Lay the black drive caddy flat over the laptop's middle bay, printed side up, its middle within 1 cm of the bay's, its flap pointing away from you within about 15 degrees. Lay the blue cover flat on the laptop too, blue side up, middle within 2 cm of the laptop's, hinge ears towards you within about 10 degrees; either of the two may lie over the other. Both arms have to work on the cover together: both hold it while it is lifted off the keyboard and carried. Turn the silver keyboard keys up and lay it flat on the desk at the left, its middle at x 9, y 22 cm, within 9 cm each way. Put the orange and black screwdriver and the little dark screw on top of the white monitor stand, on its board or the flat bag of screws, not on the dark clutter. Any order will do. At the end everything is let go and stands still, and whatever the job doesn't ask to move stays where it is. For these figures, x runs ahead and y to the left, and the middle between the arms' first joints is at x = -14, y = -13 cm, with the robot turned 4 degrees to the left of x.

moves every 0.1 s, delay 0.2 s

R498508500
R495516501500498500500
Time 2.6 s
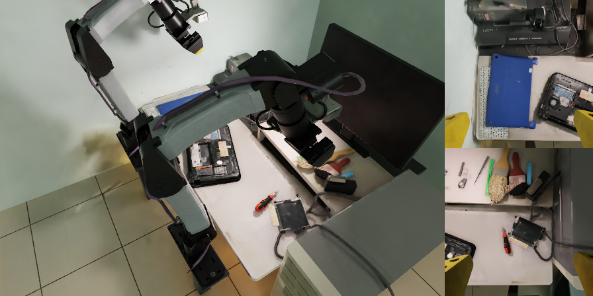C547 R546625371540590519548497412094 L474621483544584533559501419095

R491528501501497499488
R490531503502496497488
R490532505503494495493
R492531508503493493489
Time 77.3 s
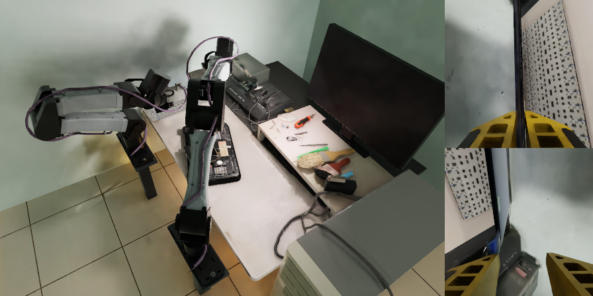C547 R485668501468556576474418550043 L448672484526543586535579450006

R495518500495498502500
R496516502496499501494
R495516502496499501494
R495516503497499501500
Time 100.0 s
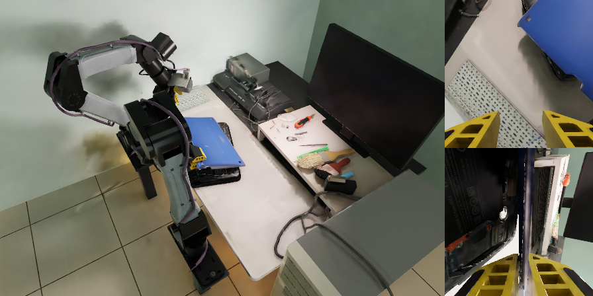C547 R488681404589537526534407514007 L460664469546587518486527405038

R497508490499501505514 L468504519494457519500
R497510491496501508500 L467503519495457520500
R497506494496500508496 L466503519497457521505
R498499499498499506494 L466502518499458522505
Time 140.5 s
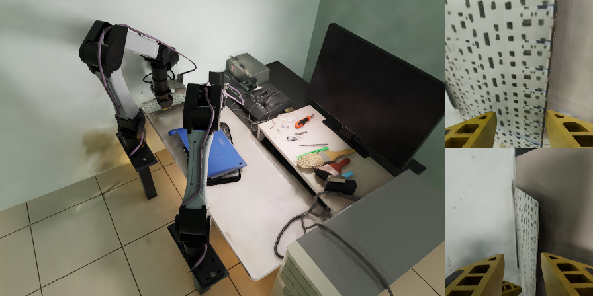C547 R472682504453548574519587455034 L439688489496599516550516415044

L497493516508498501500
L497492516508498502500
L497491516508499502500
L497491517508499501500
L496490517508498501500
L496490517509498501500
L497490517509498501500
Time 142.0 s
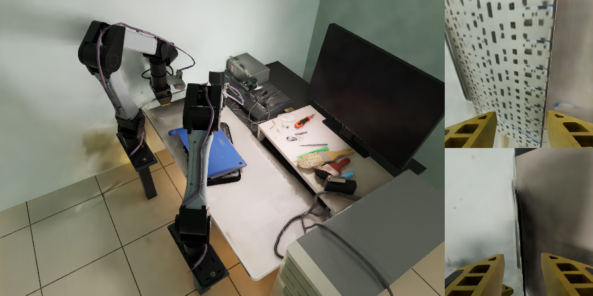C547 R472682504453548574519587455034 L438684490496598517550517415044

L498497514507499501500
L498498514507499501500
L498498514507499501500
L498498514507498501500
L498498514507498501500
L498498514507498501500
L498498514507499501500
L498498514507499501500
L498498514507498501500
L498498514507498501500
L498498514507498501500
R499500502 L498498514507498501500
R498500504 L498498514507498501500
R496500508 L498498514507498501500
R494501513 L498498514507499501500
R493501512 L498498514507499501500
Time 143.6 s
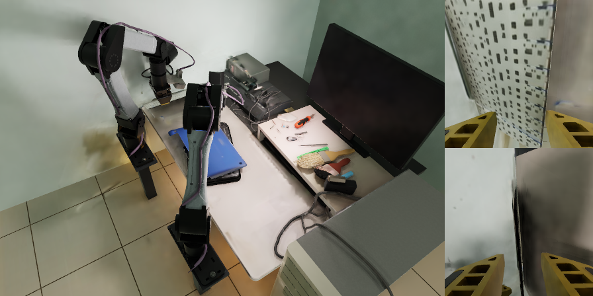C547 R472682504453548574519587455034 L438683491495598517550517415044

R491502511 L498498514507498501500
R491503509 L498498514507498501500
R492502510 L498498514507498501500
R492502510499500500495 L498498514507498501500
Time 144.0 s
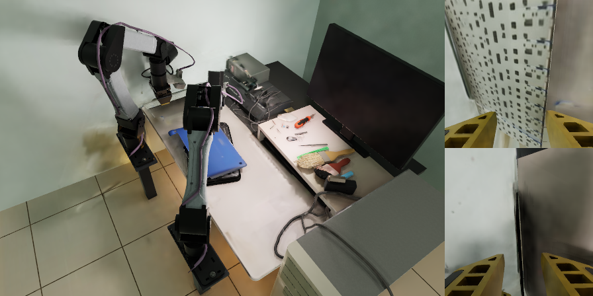C547 R471683507453548574520588456034 L438683491495598517550517415044

R492503510499500500495 L498498514507498501500
R492502509 L498498514507498501500
R493502508 L498498513507498501500
R494502506 L498498514507499501500
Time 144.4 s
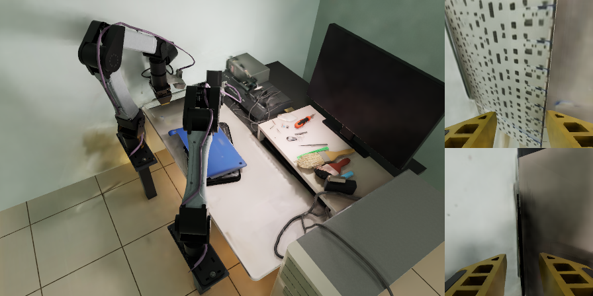C547 R469684510453548574520588456030 L438683491495598517550517415044

R495501505499500501471 L498498514507499501500
R496500504499500501471 L498498514507498501500
R496499503500500501488 L498498513507498501500
R496502502 L498499513507498501500
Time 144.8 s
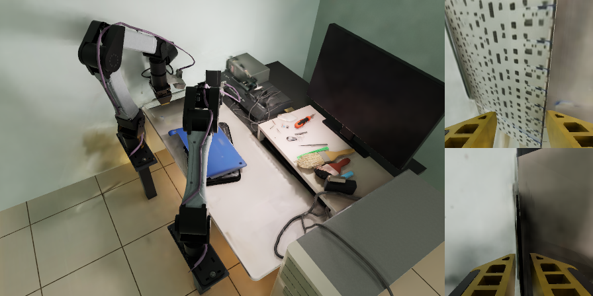C547 R469684511453548574521587456008 L438683491495598517550517415044

R496502502 L498500513507498501500
R496502502 L498500513507498501500
R496502502 L498500512507498501500
R496502502 L499500512506498501500
R497502502 L499501512506499501500
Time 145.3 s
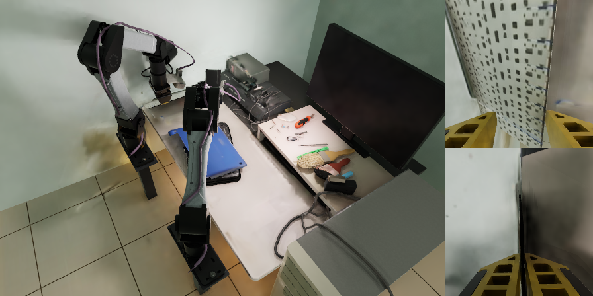C547 R469684511453548574521587456003 L438682491495598518550518415044

R497503502 L499501512506498501500
R497503502 L499501512506498501500
R497503502 L499501512506498501500
R497503502 L498501512506498501500
R497503502 L499501512506498501500
R497503502 L499501512506499501500
R497503502 L499501512506499501500
R497503502 L499501512506498501500
R497503502 L499501512506498501500
R497503502 L499501512506499501500
R497503502 L499501512506498501500
R497503502 L499501512506498501500
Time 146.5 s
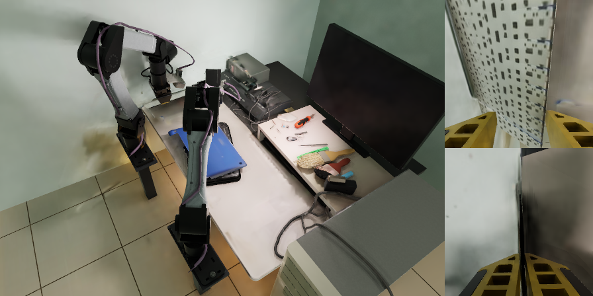C547 R469684511453549574521587456003 L438682491495598518550518415044

R497503502 L499500508506498501500
R497503501 L500500505506498501500
R497503501 L500490497506498501500
R496503501 L501480489506498501500
R498500500 L502459486507498499500
R498497499 L505447476502499496500
R500487495 L505445474504500489500
R502478491 L503451473509500484500
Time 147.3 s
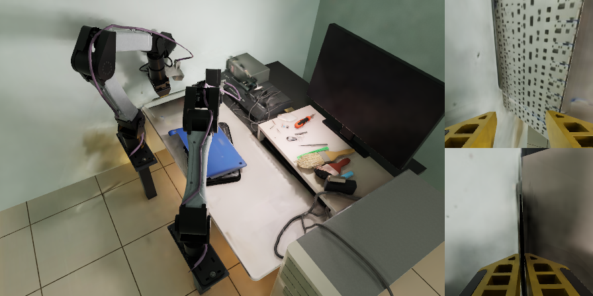C547 R469684511453549574521587456003 L437672496494593536552534422044

R503454482503498495498 L501456470514502480500
R504430474507495489498 L503457472517503478500
R504410467515489479498 L505456472519506479500
R503396467524484471498 L508456473521508480500
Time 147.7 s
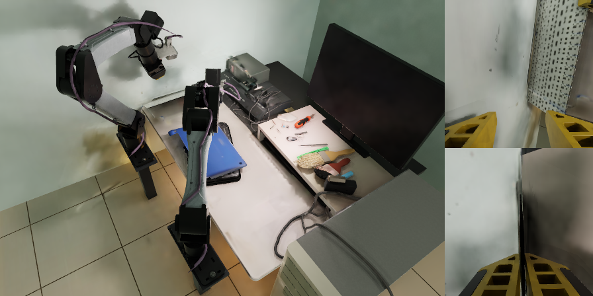C547 R469682509453550573522586455003 L435649494503580560560547435044

R501394468529480465498 L500457475522504484500
R500403469530479462498 L491457478522499487500
R498417469529478460498 L478459478521491491500
R496428469527478459498 L469462478520486494500
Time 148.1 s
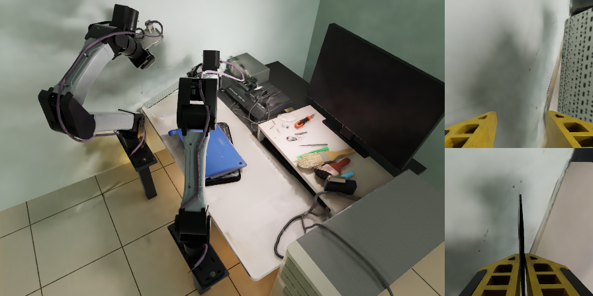C547 R467657500456549575548584473003 L430629487512552584570556456044

R493438470526478458498 L470468475518484497500
R490439472527478458498 L473473474516484499500
R488439475528478458498 L484485481510492499500
R491445481524483469498 L489498489503494498500
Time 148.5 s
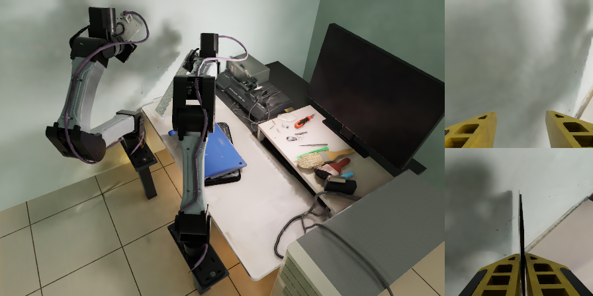C547 R465642493458549576578563502003 L418613479494525597578561489044

R496453486519489480498 L498508496498498498500
R500461490514494489498 L507513500496504498500
R502467492511497493498 L511514501495506498500
R502467492510498495498 L513514502495508497500
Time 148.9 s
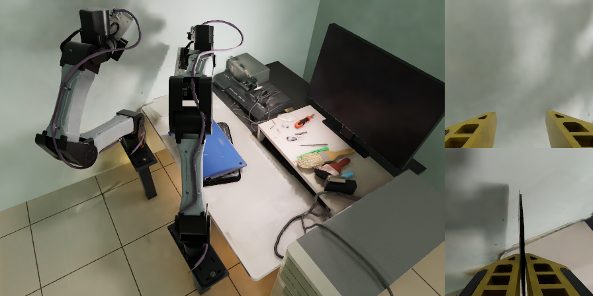C547 R461637489459549577589539523003 L412607475483515597578562504044

R502466492509498497498 L514515502495508497500
R501468492508498498498 L514514502495508498500
R501474494507499499498 L512514502495507498500
R500486497504499500498 L509512501496506499500
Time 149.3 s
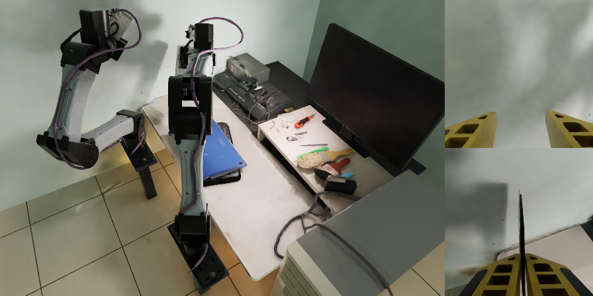C547 R462634488460548578590534526003 L412607475483515597579561504044

R500497500 L506508500497504500500
R500505502 L503504500
R499506502 L501501500
R500506503
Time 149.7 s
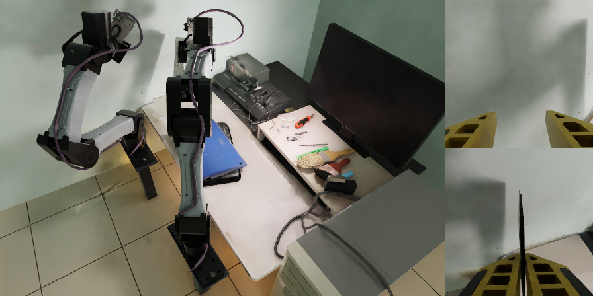C547 R461627486459544580590531529003 L414610475488519597580560498044

R500506503
R500506503
R501507502
R501507502
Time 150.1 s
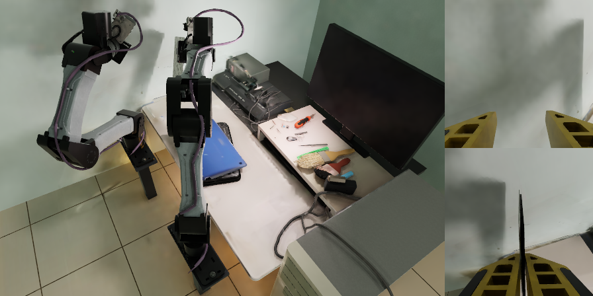C547 R461627486459543580590532529003 L414611475489520597580560497044

R501507502
R501507502
R501507501
R500504501
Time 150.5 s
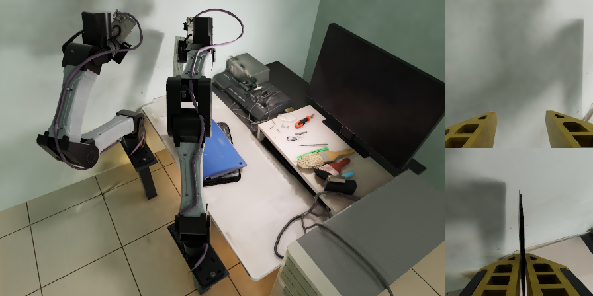C547 R461627486458543580590532530003 L414611475489520597580560497044

R500502500
hold
hold
R498497497503497494498
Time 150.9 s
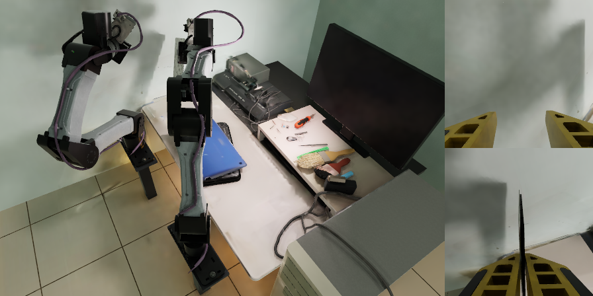C547 R461628487459544580590532529003 L414611475489520597579561497044

R496493495506495489498
R491489492512490478498
R488486489516486469498
R484486488519483462498
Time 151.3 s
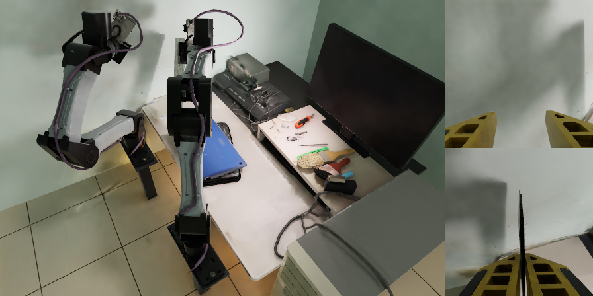C547 R461628486459544580591527532003 L414611475489520597579561497044

R481485486520481458498
R480487487520479456498
R481489488519479455498
R482495491517478455498
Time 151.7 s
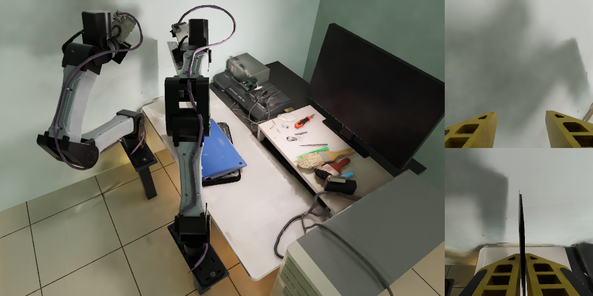C547 R457632484459546579587493549003 L414611475489520597579561497044

R482505493513477454498
R482524496509476454498
R482543499506476453498
R481563500503474454498
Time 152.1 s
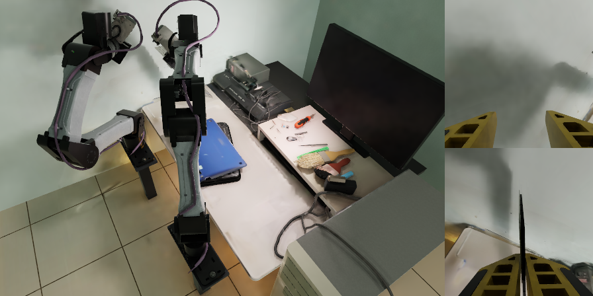C547 R451633482461549578563453562003 L414611475489520597579561497044

R480570502501473454498
R479564506502471456498
R479555509503470458498
R482546509504474466498
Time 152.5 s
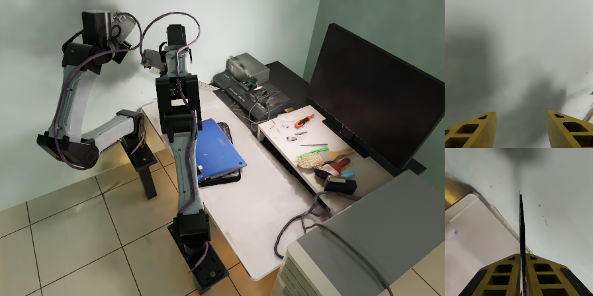C547 R446650483464561570527435571003 L415610475489519597579561497044

R486542507503479473498
R490542505501484479498
R491541507500487482498
R493534507500491487498
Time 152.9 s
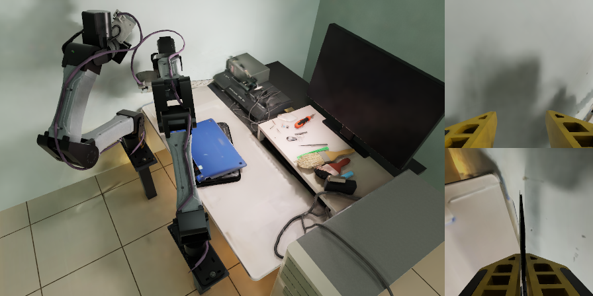C547 R441670487468571562484431570003 L414610475489519597579561497044

R493528505500494491498
R496517502501496494498
R497514499499498496498
R497513497498498497498
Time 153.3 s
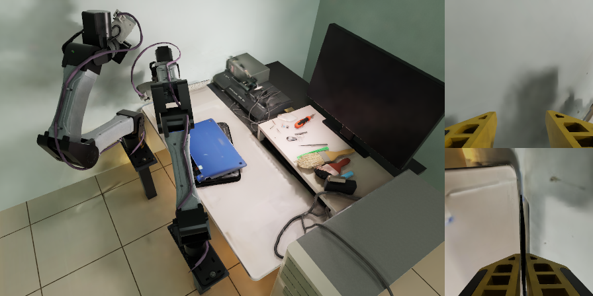C547 R440681490470574561470432567004 L414610475489519597579561497044

R497513495498499497498
R498512495497499497498
R498512494497499497498
R498511494497499497498
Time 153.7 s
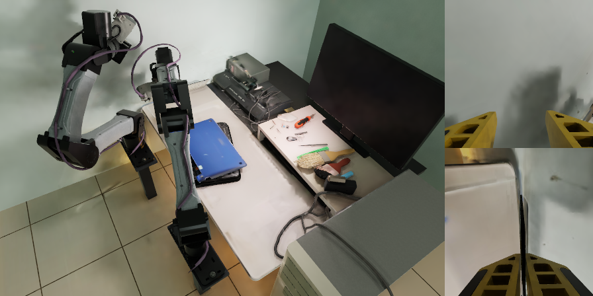C547 R439681491470573562470431566004 L414610475489519597579561497044

R498511494497499497498
R498511494497499498498
R499510494497499498498
R500509495497499499498
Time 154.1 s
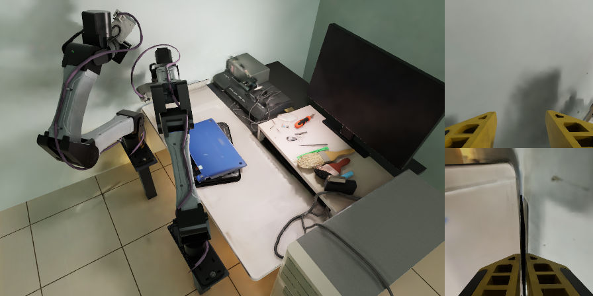C547 R439682491471573562469432566003 L414610475489519597579561497044

R500507495497500500498
R500507495497500500498
R500506496497500500498
R500505496497500501498
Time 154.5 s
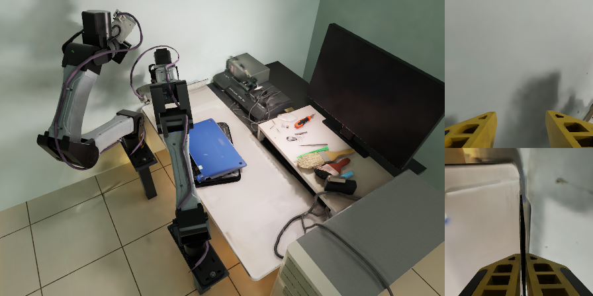C547 R439683490472573562467432566003 L414610475489519597579561497044

R500505496497500501498
R500505496497500501498
R500505496497500501498
R500505496497500501498
R500505496497500501498
R500504496497500501498
R500505496497500501498
R500504497
R499504497
R499504497
R499503497
R499503497
R499503497
R499503497
R499503497
R499503497
R500503498
R499503498
R499503498498500500514
R500503498498500500514
R501501501501500499511
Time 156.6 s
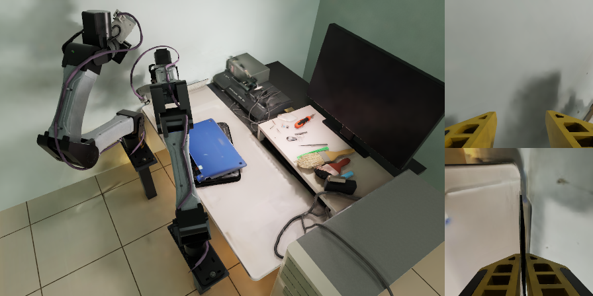C547 R439683490471574561467433566004 L414610475489519597579561497044

R502482514510500497500
R501466522516500498500
R501463524517500498500
R501464524517500498500
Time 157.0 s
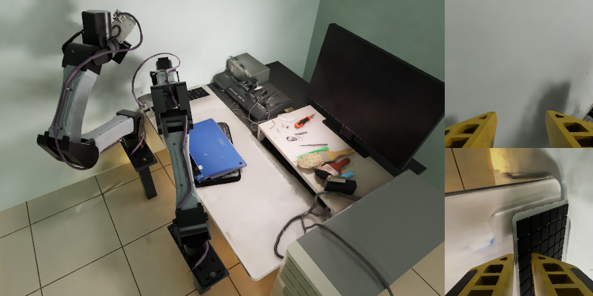C547 R439693482470583548468444577016 L414610475489519597579561497044

R500465522516500499500
R499470516513500500500
R500481509509500500500
R502500499504500500506
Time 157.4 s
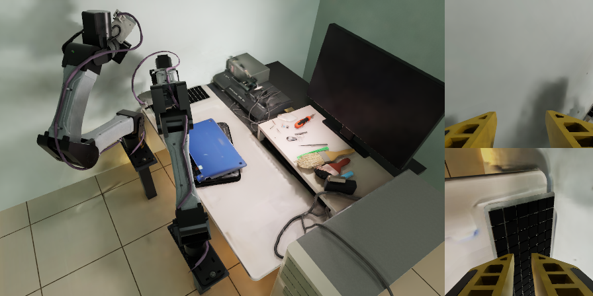C547 R439689487472579555467438572016 L414610475489519597579561497044

R504518491500500500506
R506530487497500499506
R506531488
R507526491
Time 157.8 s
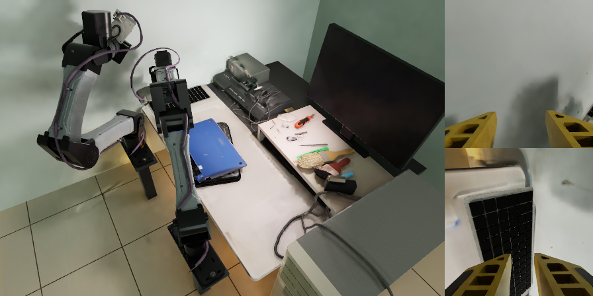C547 R440685487472574561468433567022 L414610475489519597579561497044

R507522492
R508518492501500501505
R508518491501500501505
R509515488
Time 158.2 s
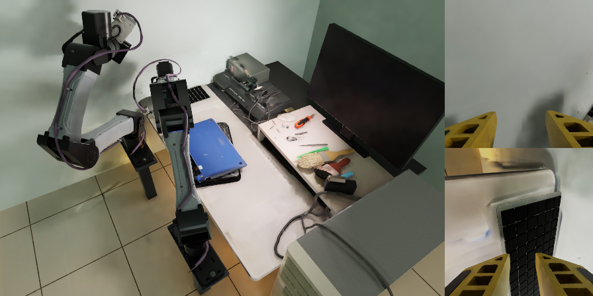C547 R441693483472576559466435568025 L414610475489519597579561497044

R511512487
R511503486
R510496487
R509479489
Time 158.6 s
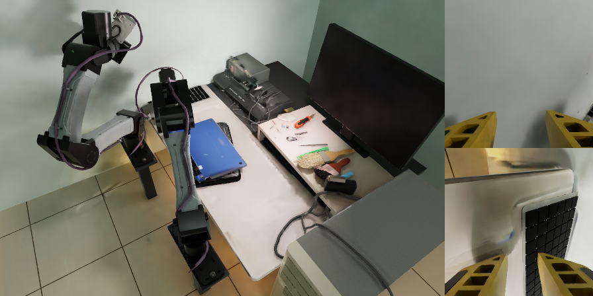C547 R443697479472576559466435568028 L414610475489519597579561497044

R509466490
R508463489
R508465487496499501500
R506477489495499501500
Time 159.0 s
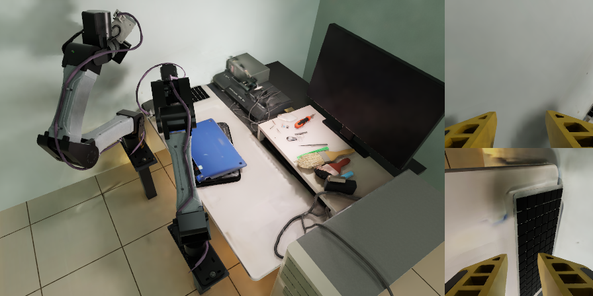C547 R445688478473573562467432565028 L414610475489519597579561497044

R504489490494499501500
R503502490493499501500
R502509491493499501500
R502509493495499502500
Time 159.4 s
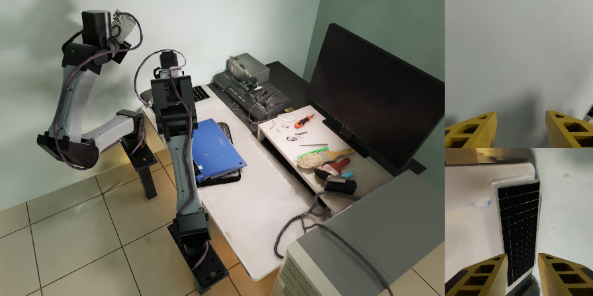C547 R447677477472572564467431564028 L414610475489519597579561497044

R501507495496499502500
R501507496496499502500
R501506496497500501500
R500506497
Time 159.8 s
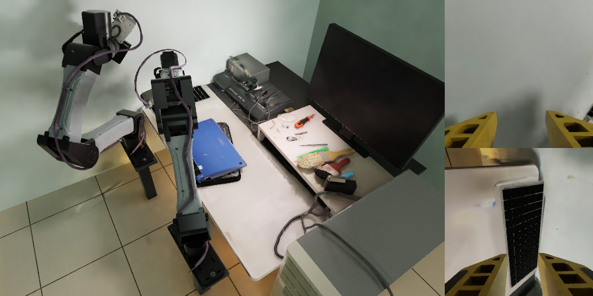C547 R447677476472574561467433566028 L414610475489519597579561497044

R499504499
R499504499
R500504499
R500504499
R500504499
R500504499
R500504499
R500504500
R500503500
R501504500
R501503500
R501503500
R500503500
R500503500
R500503500
R501503500
R501502500
hold
